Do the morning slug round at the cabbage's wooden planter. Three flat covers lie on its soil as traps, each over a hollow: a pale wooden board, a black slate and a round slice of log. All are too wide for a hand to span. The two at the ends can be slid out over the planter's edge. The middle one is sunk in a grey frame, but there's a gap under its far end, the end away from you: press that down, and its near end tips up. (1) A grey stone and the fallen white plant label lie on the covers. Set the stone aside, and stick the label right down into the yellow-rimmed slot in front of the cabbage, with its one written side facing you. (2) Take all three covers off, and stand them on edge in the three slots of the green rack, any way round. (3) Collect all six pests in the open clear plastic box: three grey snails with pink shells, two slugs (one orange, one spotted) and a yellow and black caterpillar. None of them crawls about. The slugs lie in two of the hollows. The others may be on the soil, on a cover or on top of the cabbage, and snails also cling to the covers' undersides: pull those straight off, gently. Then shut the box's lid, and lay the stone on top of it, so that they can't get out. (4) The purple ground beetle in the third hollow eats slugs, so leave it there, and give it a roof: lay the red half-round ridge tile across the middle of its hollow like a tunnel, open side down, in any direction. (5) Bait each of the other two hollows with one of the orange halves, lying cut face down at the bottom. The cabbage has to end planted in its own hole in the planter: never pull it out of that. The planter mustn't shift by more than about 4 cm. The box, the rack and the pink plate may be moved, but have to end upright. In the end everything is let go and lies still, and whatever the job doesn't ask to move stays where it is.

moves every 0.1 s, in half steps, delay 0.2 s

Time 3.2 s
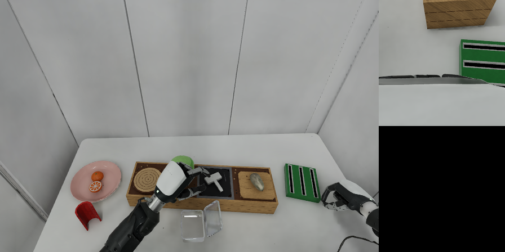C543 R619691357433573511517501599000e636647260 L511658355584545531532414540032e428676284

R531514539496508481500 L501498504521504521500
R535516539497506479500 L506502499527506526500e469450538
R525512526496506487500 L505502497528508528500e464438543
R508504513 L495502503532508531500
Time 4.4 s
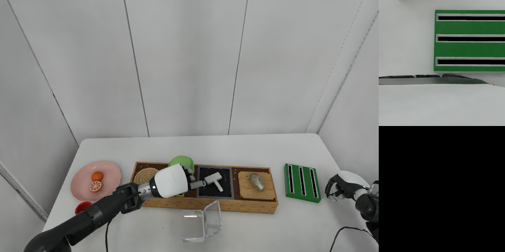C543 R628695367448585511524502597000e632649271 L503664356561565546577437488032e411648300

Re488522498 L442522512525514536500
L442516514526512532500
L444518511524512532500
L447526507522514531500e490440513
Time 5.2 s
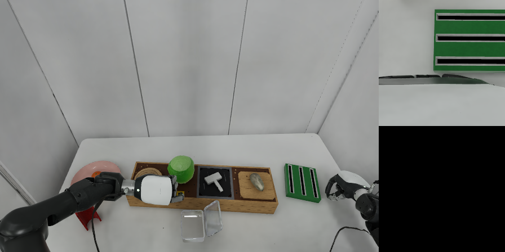C543 R629695367449585511524502597000e630652271 L485676357542572555590477462032e405628304

R498502500 L475510503510506514500
L481508504507504509500e503472508
L484508502505504509500e505470509
Re488520500 L484506502507506511500
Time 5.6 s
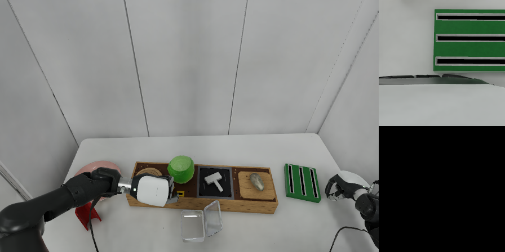C543 R628696367448585511524502597000e629655271 L480677357538571559589489456032e405624305

Re484524500 L487502504509506509500
R494500501 L488504502507504507500
L486508500505504507500
L490506499e501486504
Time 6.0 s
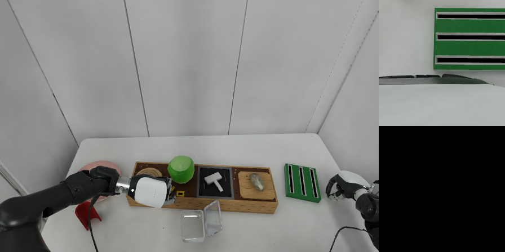C543 R629695367449585511524502597000e627657272 L478678358535571561588496454032e405620306

L496502499e503488505
hold
hold
hold
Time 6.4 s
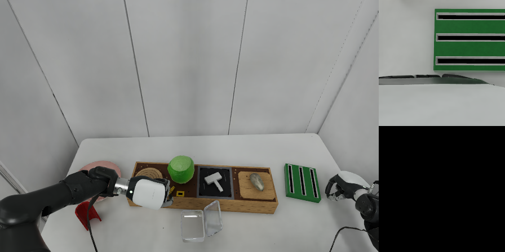C543 R628696367448585511524502597000e627658272 L476679358534571562588500452032e405619306

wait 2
R500520502
R501540504
R488548502
R474548500
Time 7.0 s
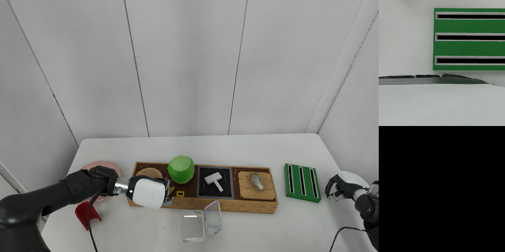C543 R628697367449585511524501597000e626659272 L476679358534571562588500452032e405619306

R458528496e468540496
R449512491e467544489
R439500488
R439500488
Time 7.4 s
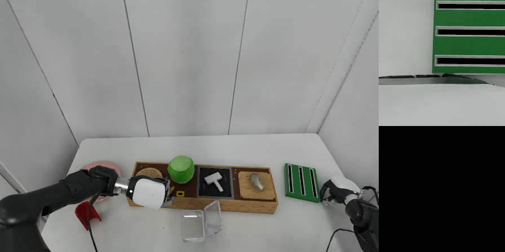C543 R625704367450586511525502597000e622664272 L476679358534571562588500452032e405619306

R469480494
R496460501e489508509
R509442505e490504515
R509428509
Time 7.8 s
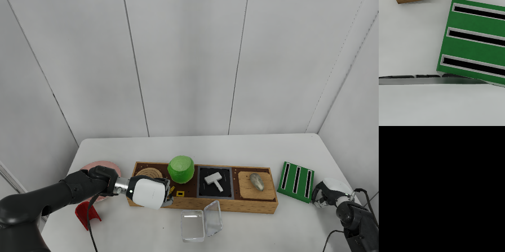C543 R617703364449585510524503597000e619668270 L476679358534571562588500452032e405619306

R497450510506498501500
R499474506e499500506
R502492502
R500496502
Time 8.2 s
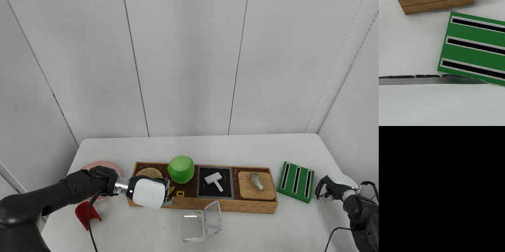C543 R618694365449585510524502597000e619667272 L476679358534571562588500452032e405619306

hold
hold
hold
hold
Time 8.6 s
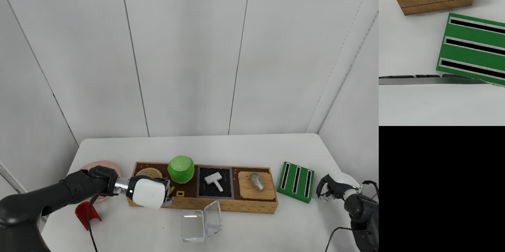C543 R618693365449585511524502597000e618668273 L476679358534571562588500452032e406619307

L508504515
L516508528
L524518534
L526524528
L520524517
L511524506
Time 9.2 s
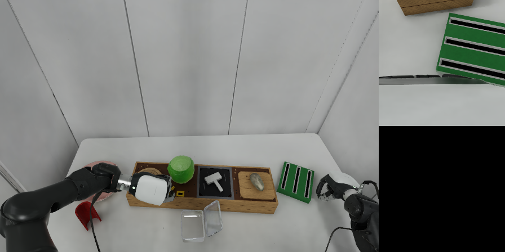C543 R618693365449585511524502597000e618668273 L478681363534571562588500453032e409621309

L506520499
L502518498e509502505
L502514498498500502495e509500507
L504510501498500502495
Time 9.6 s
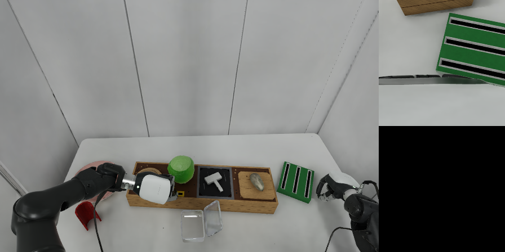C543 R618693365449585511524502597000e618668273 L479684365534571562588499453032e412623311

L506512501500500502491
L506514501500500500491
L504514499500500500491
L505512497498502502492
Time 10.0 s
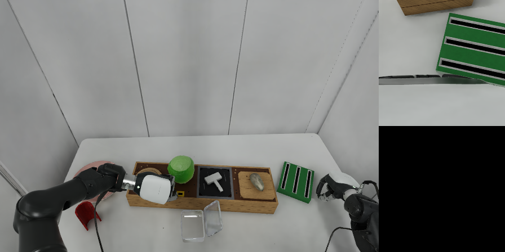C543 R618693365449585511524502597000e618668273 L480684365534570562588499453022e413623312

L505512495498502502494
L507510493498502502495
L507510491498502502495
L507510491
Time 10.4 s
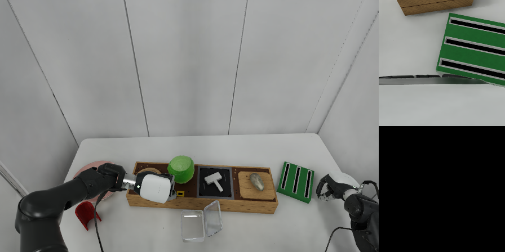C543 R618693365449585511524502597000e618668273 L479685367533570563589499454009e414624312

L507510491
L507492491498502502505
L507474491
L503452492
L498434502
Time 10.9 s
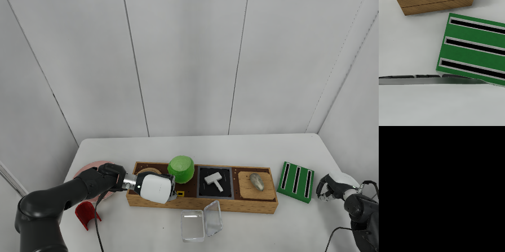C543 R618693365449585511524502597000e618668273 L480685365534571562588499453009e414623312

L495432507
L497440508
L497464506
L497484504
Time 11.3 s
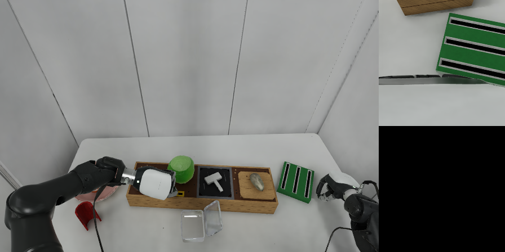C543 R618693365449585511524502597000e618668273 L481675364534572561588499452009e412617311

L498496502
hold
hold
hold
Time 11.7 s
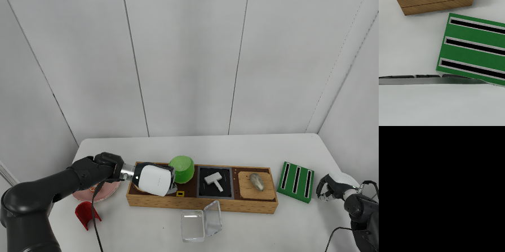C543 R618693365449585511524502597000e618668273 L480672365534571562588499452009e411614311

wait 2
R494494501505490495540 L518498484499508504500
R486486500509482491540 L536494471501514510500
R484482500512478489540 L554500457502522512500
R486482498510478489536e493512493 L563508450502526514500
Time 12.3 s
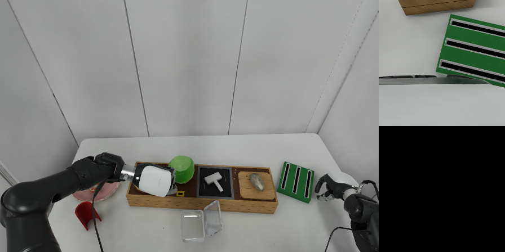C543 R617693366450586511520499598021e618668272 L481672363533572560587501451009e412613311

R488482498510480489526e491512495 L562516448502524514500e543468526
R484482502511482491512 L555532449502522514500e545476526
R484486502511480491505 L551538454504524513500
R484484500511480491500 L550546456505524511500
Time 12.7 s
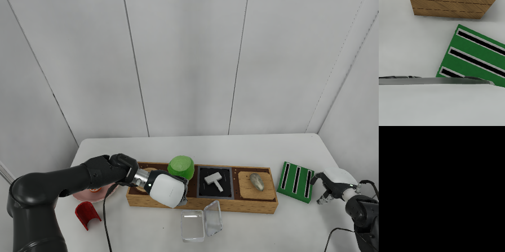C543 R614689366455589509504492600062e618669271 L491675355534575556580509440009e417610315

R492490499507488493500 L535536468503516506500
R492488499507486493500 L530544470501512504500
R488484500509480491500 L526558471503512506500e536520517
R486482500510478489500 L524570469501514508500e540528518
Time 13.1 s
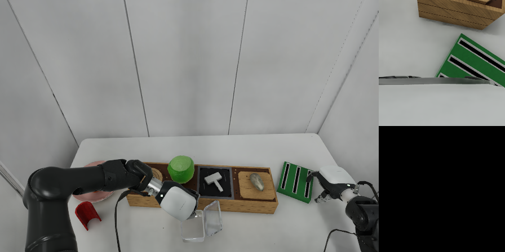C543 R611687366458590510492485599062e619668269 L498681348536576554572515432009e423610318

R484480500512476486500 L519568476499510504500
R478478501514472486500 L516564488
R474478500516468484500e536462491 L507546493
R472478500516468484500e542452492 L503524494
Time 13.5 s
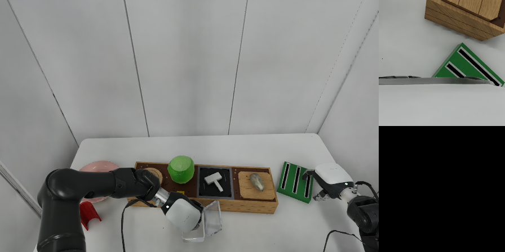C543 R607683366463592511475479594062e621666268 L501692345536577553567518428009e428615320

R472482498513468482500 L503508496
R468484500513468482500
R463484503514468484500
R463480505516468486500e527454512
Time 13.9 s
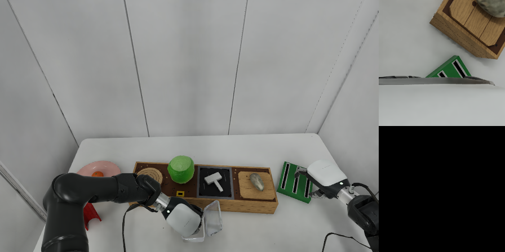C543 R600679366470595513452473583062e627660267 L501697343536578552567517428009e429619320

R463480505516468486500e535438513
R469484502515468482500
R467484504515468482500
R463484503515468482500
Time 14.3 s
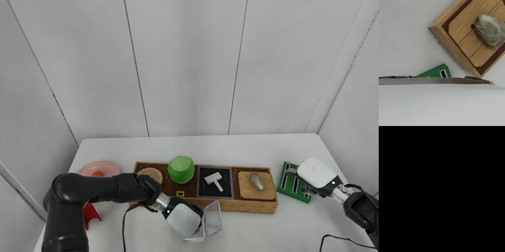C543 R591675367475595518432470567062e631652270 L501697344536577552567518428009e429619320

R465482505517468482500
R467484506517468482500e513430536
R469488506517468482500e507434537
R473488506517468482500
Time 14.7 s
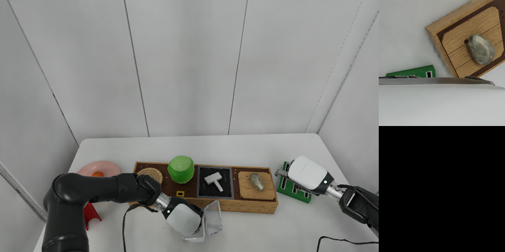C543 R583673367481595524416471546062e634641275 L501697344536577553567518428009e429619320

R475492509516468484500
R475494507516468484500
R477498507516470484500
R477496507516470484500
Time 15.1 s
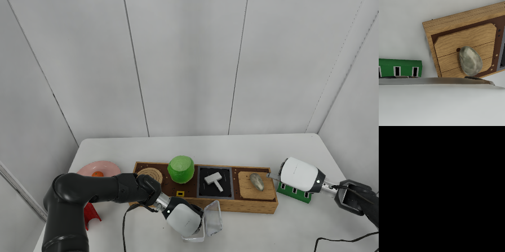C543 R576672367485594531405477522063e634632282 L501697344536577553567518428009e429619320

R477496507516468484500e484470540
R473498506514468486500
R485496510509482491500
R486496510509486495500
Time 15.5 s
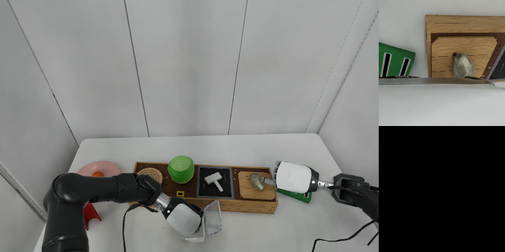C543 R572672367488592538401487499063e632628288 L501697344536577553567518428009e429619320

R487498504509484493500e489474525
R483500504509482493500e486468528
R489498505509486493500
R491496507509486493500
